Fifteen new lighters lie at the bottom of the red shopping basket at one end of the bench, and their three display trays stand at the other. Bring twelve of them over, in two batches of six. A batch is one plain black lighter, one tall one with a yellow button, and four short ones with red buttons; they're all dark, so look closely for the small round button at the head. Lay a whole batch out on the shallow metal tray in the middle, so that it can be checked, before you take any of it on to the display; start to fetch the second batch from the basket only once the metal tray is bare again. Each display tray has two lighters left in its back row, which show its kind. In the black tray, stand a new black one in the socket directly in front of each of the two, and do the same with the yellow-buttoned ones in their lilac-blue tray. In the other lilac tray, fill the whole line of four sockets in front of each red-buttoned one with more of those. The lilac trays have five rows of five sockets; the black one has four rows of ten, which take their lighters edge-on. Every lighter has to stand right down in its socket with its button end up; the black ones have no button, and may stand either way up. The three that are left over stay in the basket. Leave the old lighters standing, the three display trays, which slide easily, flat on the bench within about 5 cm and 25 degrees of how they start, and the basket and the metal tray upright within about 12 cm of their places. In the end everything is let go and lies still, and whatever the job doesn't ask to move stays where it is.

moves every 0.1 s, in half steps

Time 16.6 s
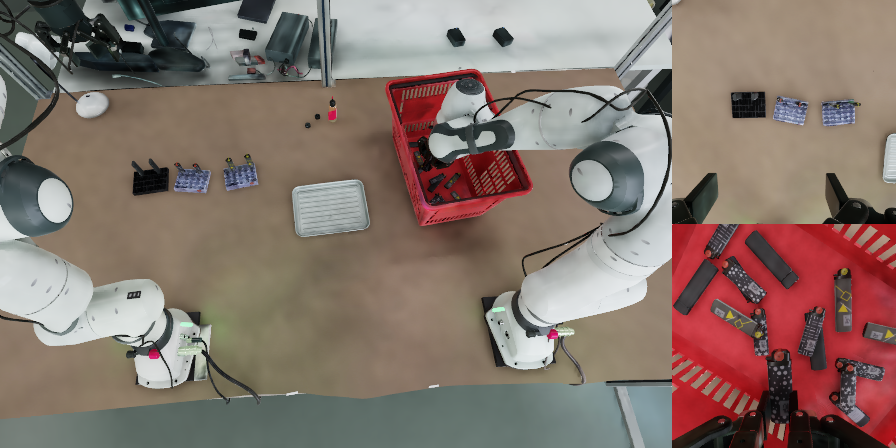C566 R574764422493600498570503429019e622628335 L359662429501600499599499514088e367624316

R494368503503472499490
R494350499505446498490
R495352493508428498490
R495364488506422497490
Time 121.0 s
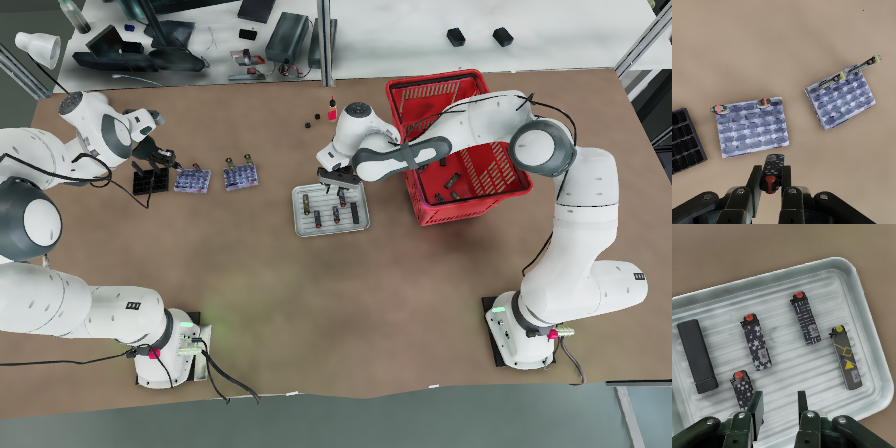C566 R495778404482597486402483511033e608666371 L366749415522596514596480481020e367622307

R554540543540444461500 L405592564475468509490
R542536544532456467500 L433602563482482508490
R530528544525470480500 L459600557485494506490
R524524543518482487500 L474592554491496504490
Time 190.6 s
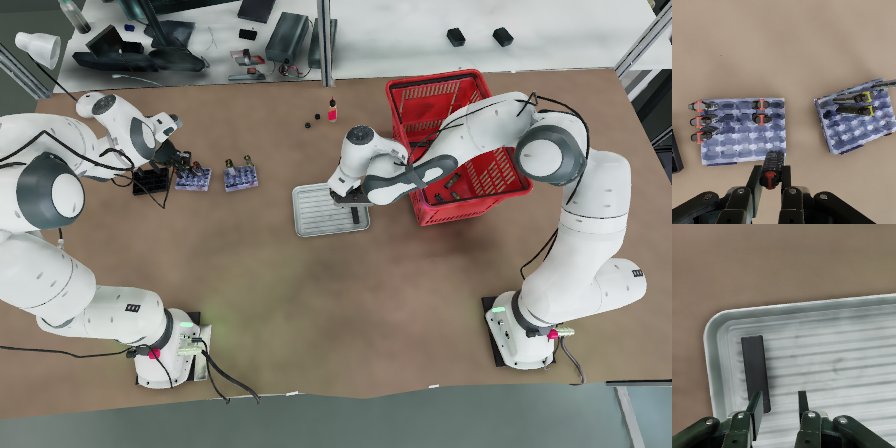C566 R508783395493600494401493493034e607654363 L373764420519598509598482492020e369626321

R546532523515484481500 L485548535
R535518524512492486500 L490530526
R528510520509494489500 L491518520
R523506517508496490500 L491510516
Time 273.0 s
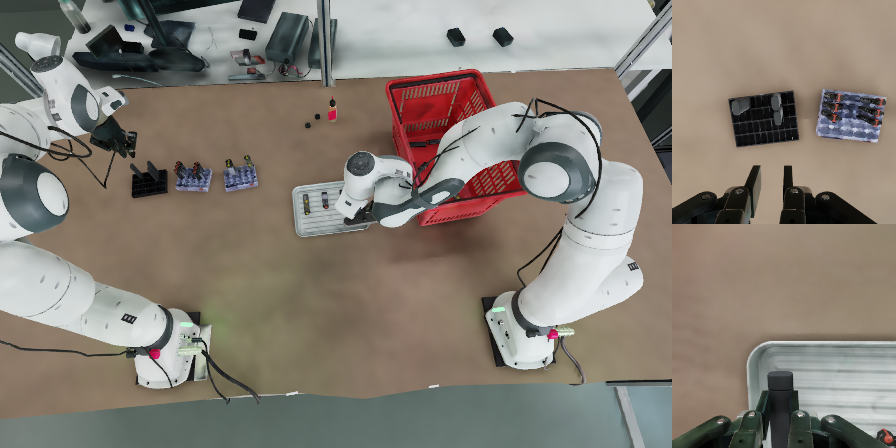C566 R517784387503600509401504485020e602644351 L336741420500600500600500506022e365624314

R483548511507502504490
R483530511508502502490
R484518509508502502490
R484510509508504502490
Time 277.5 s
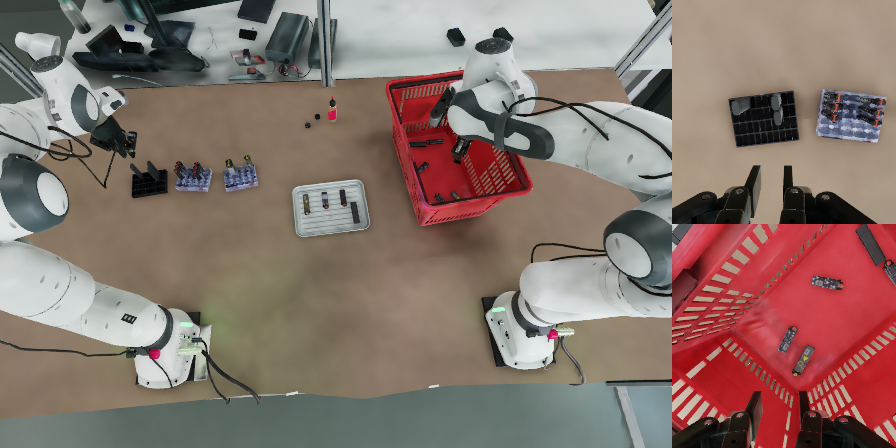C566 R588729404510599492557501582035e623621306 L336741420500600500600500506022e365624314

R506662490497586496500
R499668493496572495500
R499670497496560495500
R496664500496538500500
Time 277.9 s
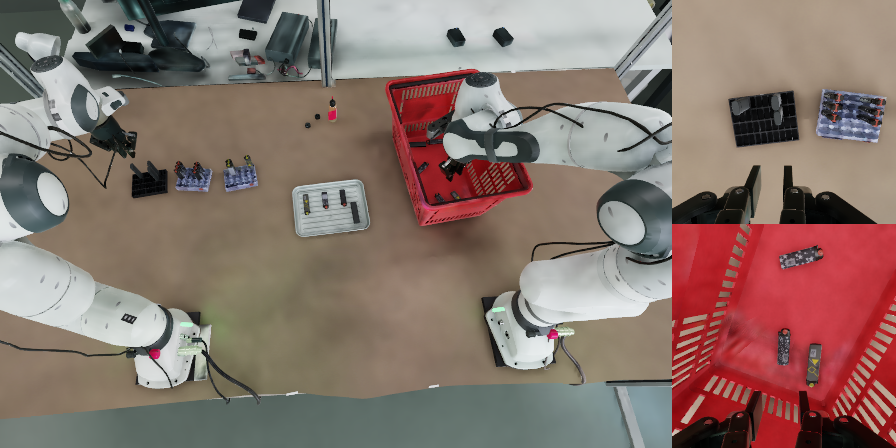C566 R590753403510599489583498555035e624622319 L336741420500600500600500506022e365624314

R493658501495520502500
R491640500496508503500
R493626501496504503500
R496604500
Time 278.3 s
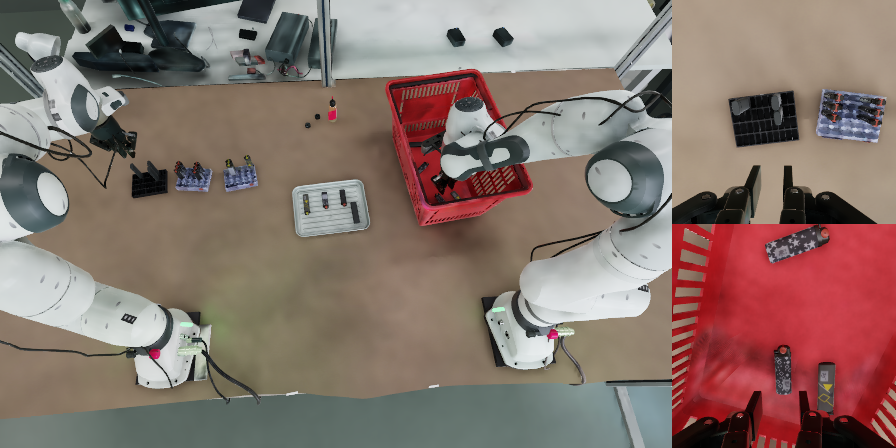C566 R590772403509599487586499551035e627627334 L336741420500600500600500506022e365624314

R496588500
R494566499
R492550502
R491528504
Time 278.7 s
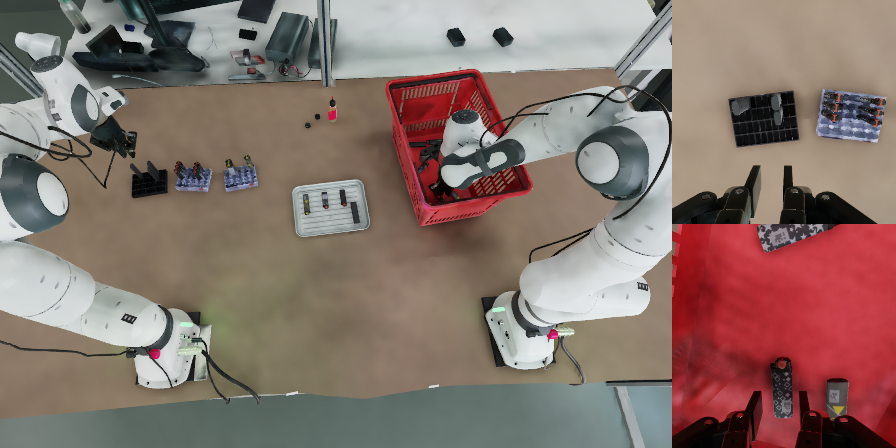C566 R590785403508599486587500550035e628632344 L336741420500600500600500506022e365624314

R493514505
R494506506
R495504504
R498504503
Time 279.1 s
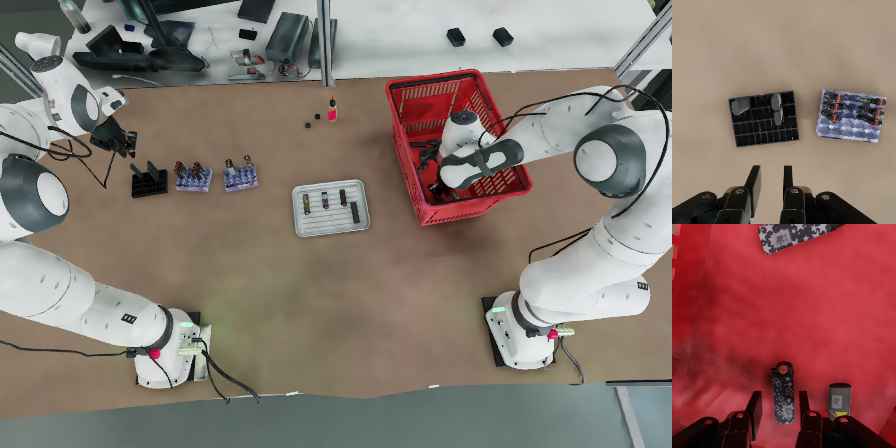C566 R589785403508599486587500550035e628633345 L336741420500600500600500506022e365624314

R496504503
R496504503
R497504501
hold
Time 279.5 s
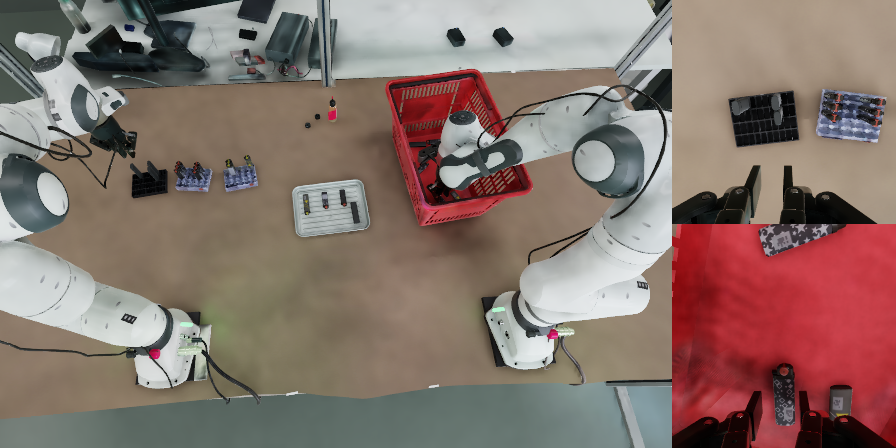C566 R589786403508599487587500550035e627633345 L336741420500600500600500506022e365624314

hold
hold
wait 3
R503504504
R504508505
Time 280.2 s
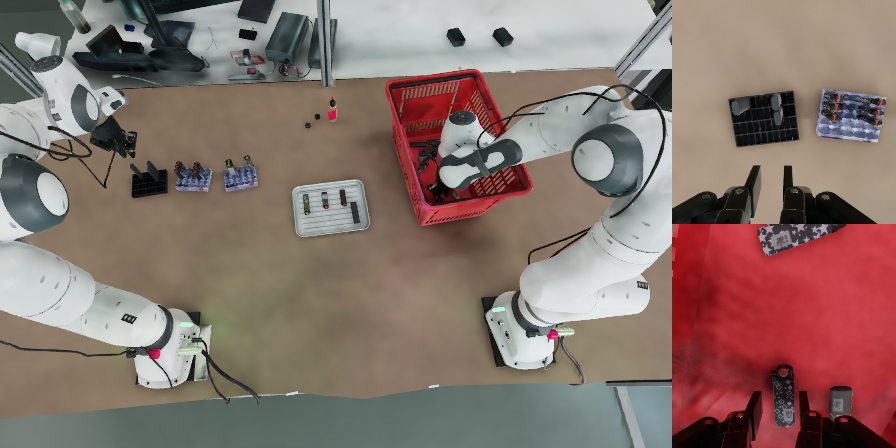C566 R589786403508599486587500550035e627633346 L336741420500600500600500506022e365624314

R504512505
R501514503
R499514502
R497512501
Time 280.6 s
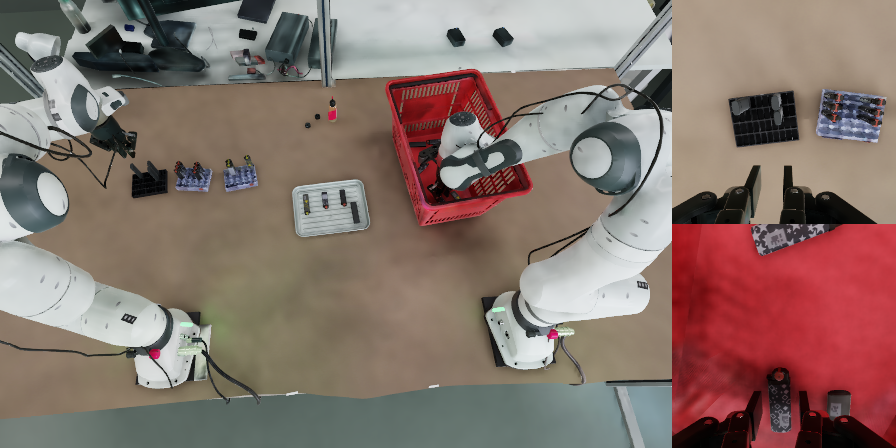C566 R590788404508599486587500550035e627634347 L336741420500600500600500506022e365624314

R497510501
R497510501
R497508501
R499508502
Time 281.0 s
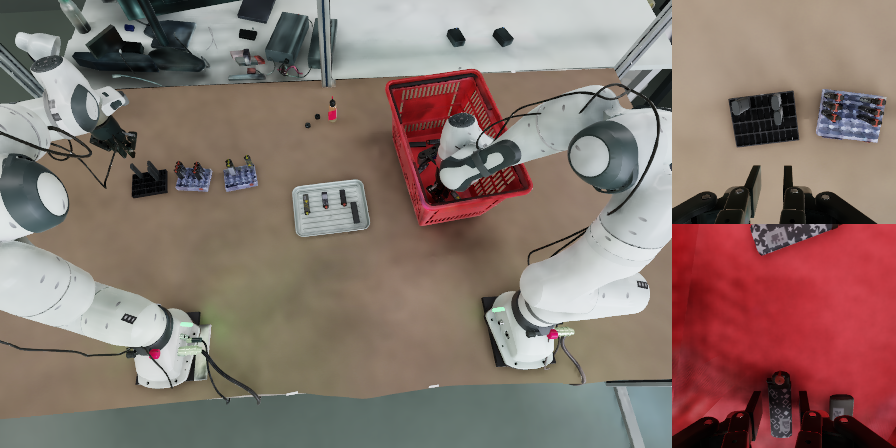C566 R590789404508599486587500550035e627635348 L336741420500600500600500506022e365624314

R499506502
R500504500
hold
hold
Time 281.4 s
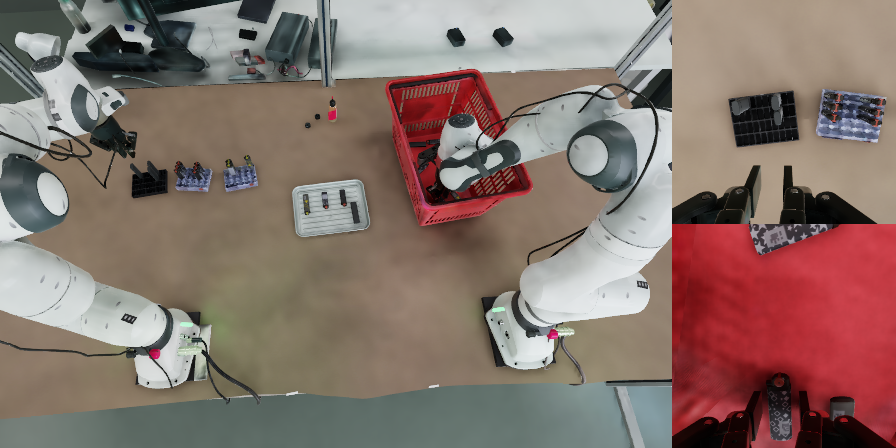C566 R590790404508599486587500550035e627635349 L336741420500600500600500506022e365624314

hold
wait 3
R500500500500500500464
R500500500500500500464
R500500500500500500466
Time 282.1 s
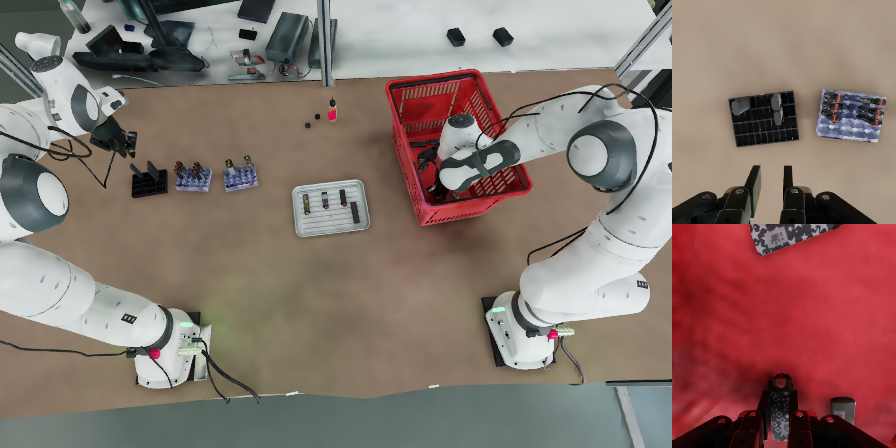C566 R589790404508599486587500550019e627635349 L336741420500600500600500506022e365624314

R500500500500500500481
R500460500500500500481
R500422500500500500481
R501394498
R505372491
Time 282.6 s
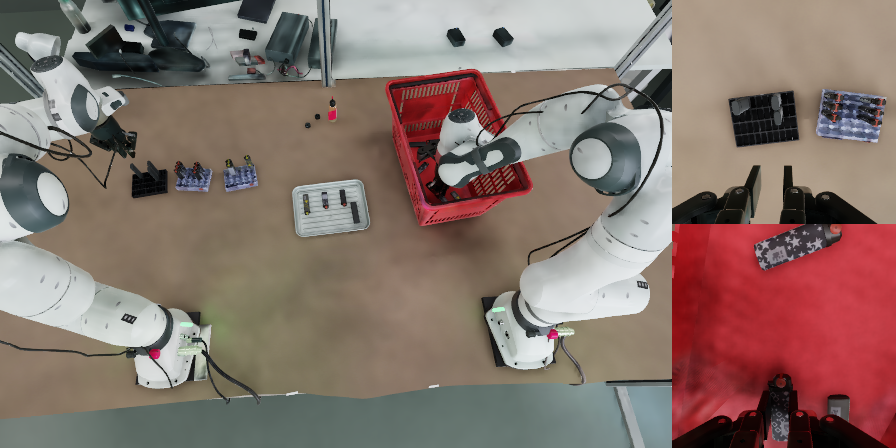C566 R588784406508599487587500549019e627633345 L336741420500600500600500506022e365624314

R510374485
R512388482
R513412477
R510434474
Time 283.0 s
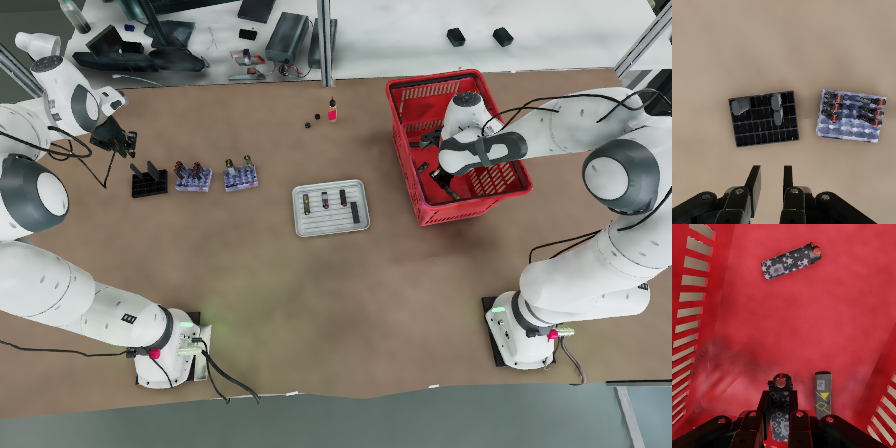C566 R588770407509599489587498549019e626628335 L336741420500600500600500506022e365624314

R510456474494498503490
R508470473494498503490
R508478473494496503490
R507482474494496503490
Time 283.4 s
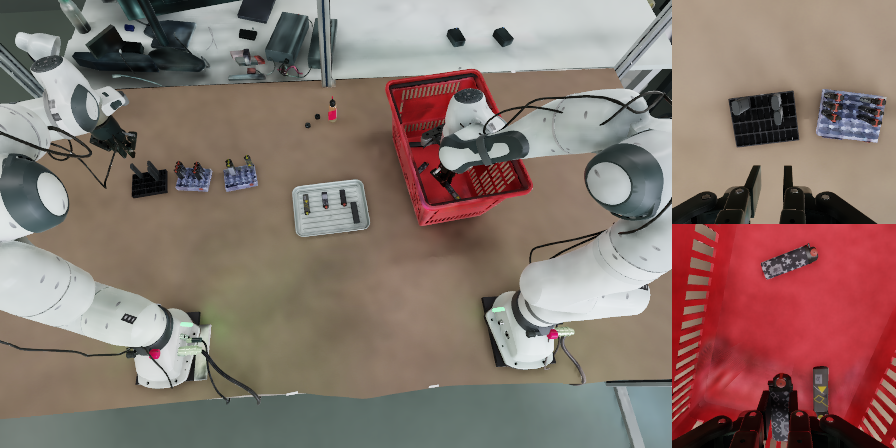C566 R589768407509599488588498548019e626626333 L336741420500600500600500506022e365624314

R507482474494496503490
R507482474495496504490
R507482479
R506484485
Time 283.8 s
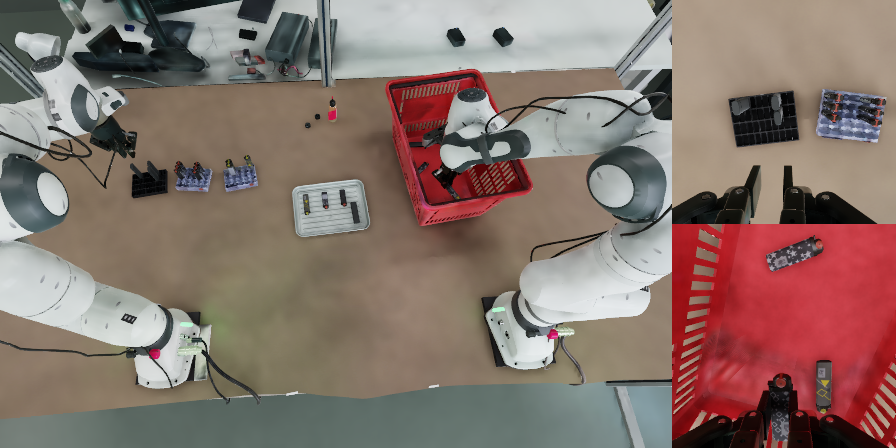C566 R589767405508599486587500549019e626626331 L336741420500600500600500506022e365624314

R505488491
R500494496
hold
R497504501
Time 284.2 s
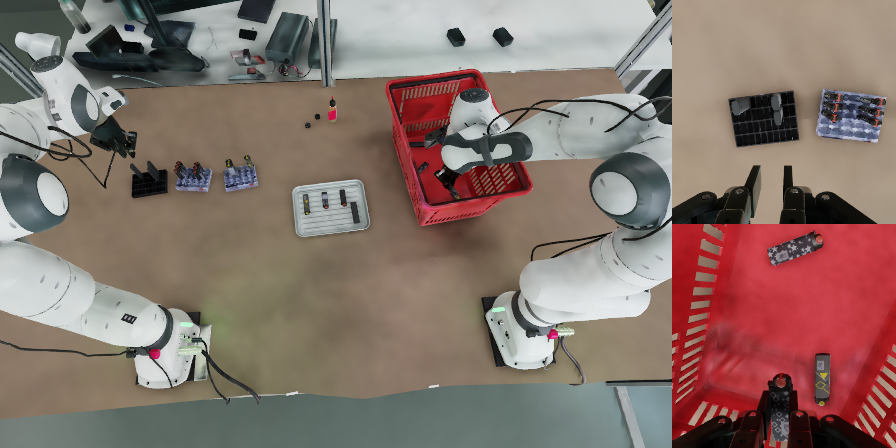C566 R590765404508599487587500550019e626625328 L336741420500600500600500506022e365624314

R498504503
R497504505
R497504505
R497504505
R497504505
R497504505
R497504505
R485452503500476504490
R472400501500450509490
R461350497501430510490
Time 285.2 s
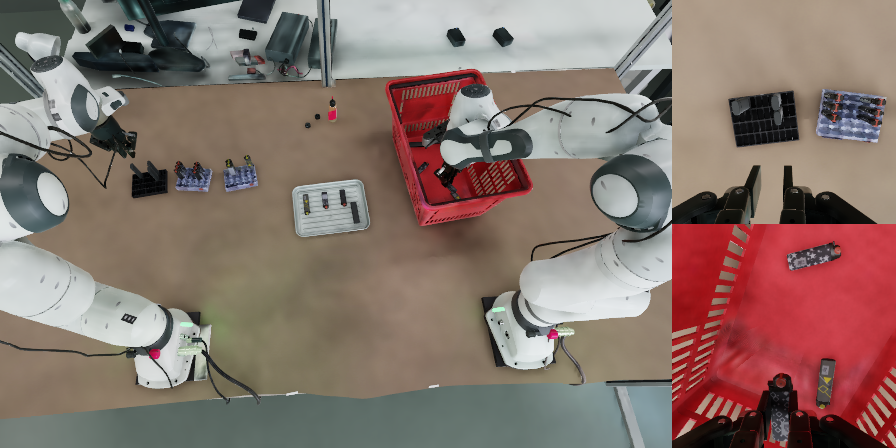C566 R587760404505599486578505562019e625624325 L336741420500600500600500506022e365624314

R457318490507420508490
R448308483510416506490
R439314473511416504490
R419332469510416503490
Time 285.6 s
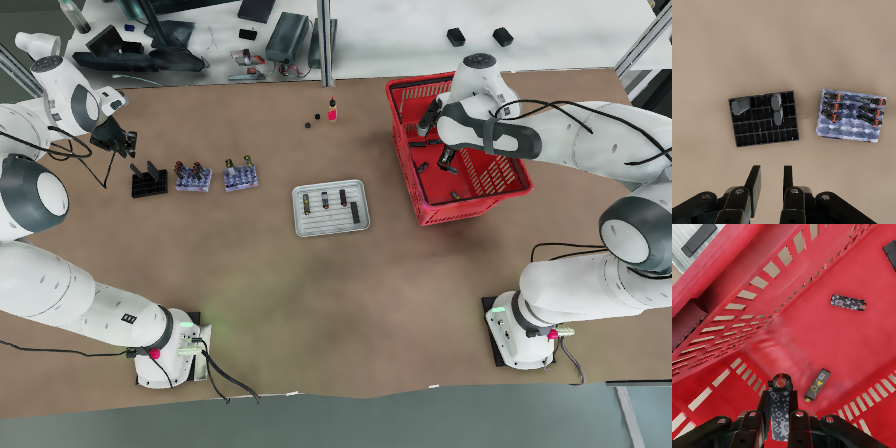C566 R578734403504600492544506589019e622621309 L336741420500600500600500506022e365624314

R404350467507416504490
R381382466507416504490
R363408467504416505490
R347450466503416502490
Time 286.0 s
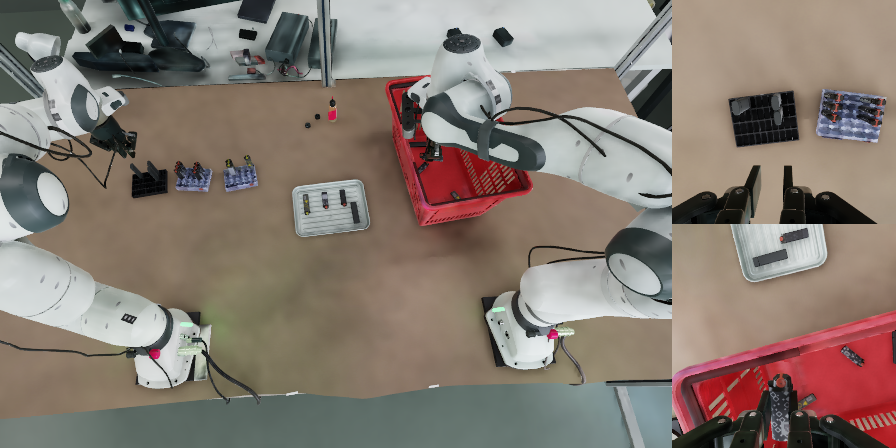C566 R559715398504600498501502600019e621621302 L336741420500600500600500506022e365624314

R340480466503416502490
R339524473503416499490
R342554484504416497490
R349590496505416498490
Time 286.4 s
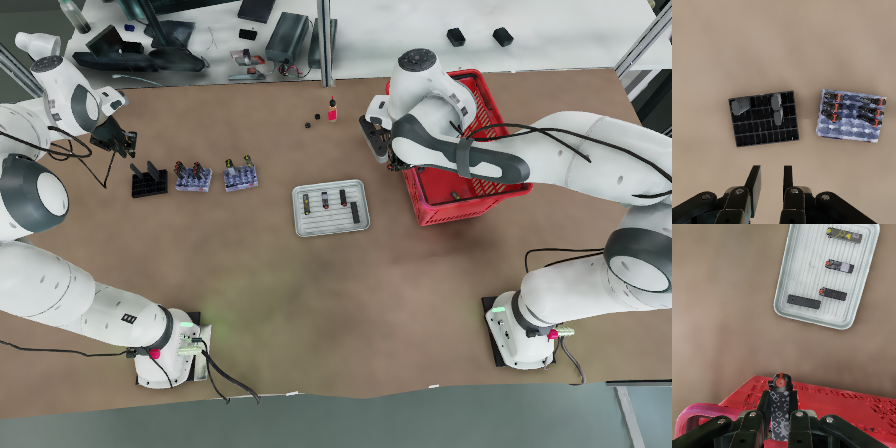C566 R539715390503600501463500593019e619621305 L336741420500600500600500506022e365624314

R354614499505414498490
R368634503505414498490
R378646501505414498490
R392656502505414498490
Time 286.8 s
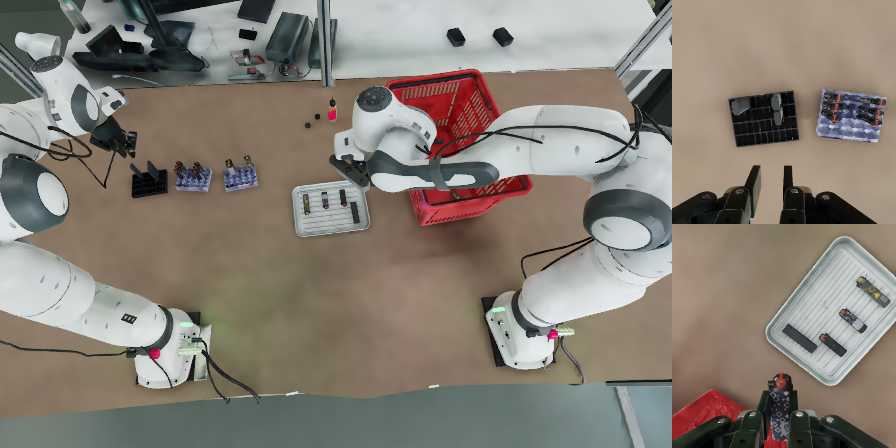C566 R519735388503600506423498563019e613626325 L336741420500600500600500506022e365624314

R399662501508414498490
R402662500508414498490
R404662500509414496490
R413654500509414496490
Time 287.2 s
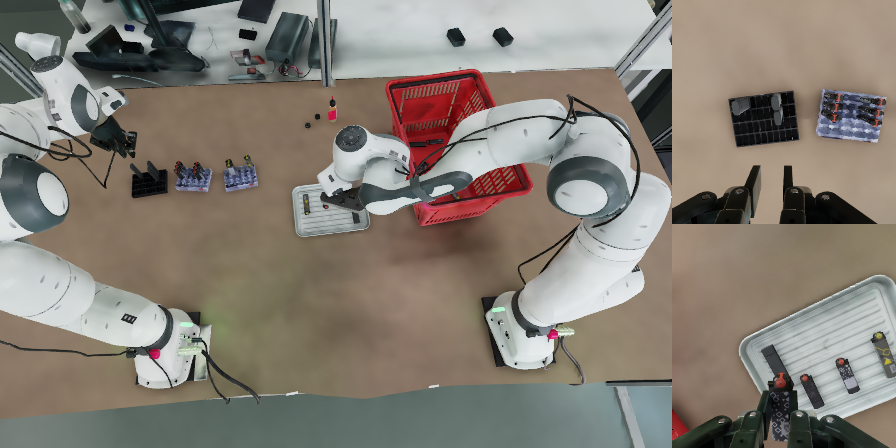C566 R508758386501599510403499523019e605636341 L336741420500600500600500506022e365624314

R419648501510414494490
R435632505508438498490
R450620507505462498490
R463602509504482500490
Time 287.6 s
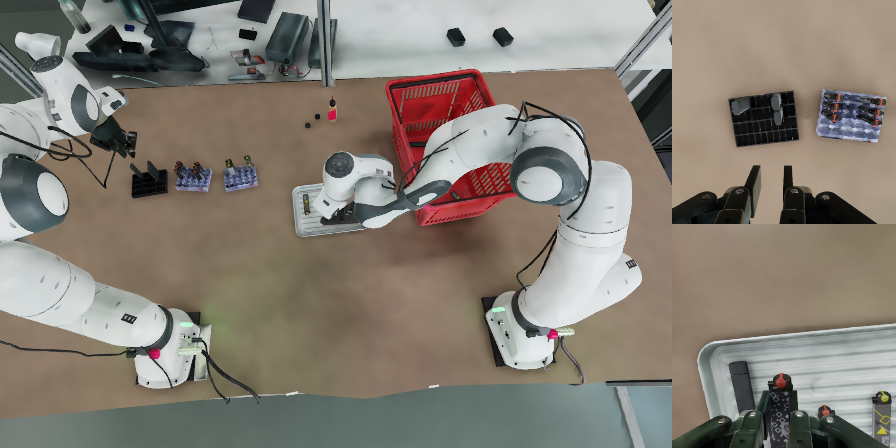C566 R501778384500599512400501494019e597647351 L336741420500600500600500506022e365624314

R473586512506490501490
R476566510506494501490
R479552509505496503490
R481534505507498504490
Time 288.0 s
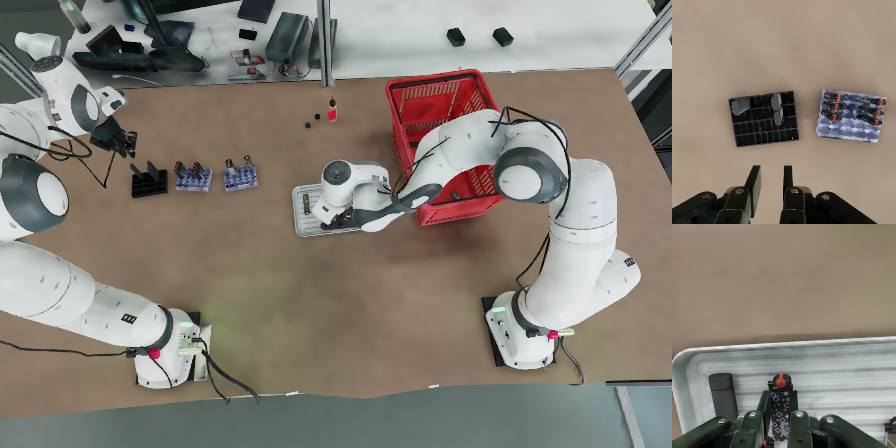C566 R500787385501599511400502491019e593653354 L336741420500600500600500506022e365624314

R483522506507498504490
R484514505508500502490
R484510505508500502490
R485510503508500502490
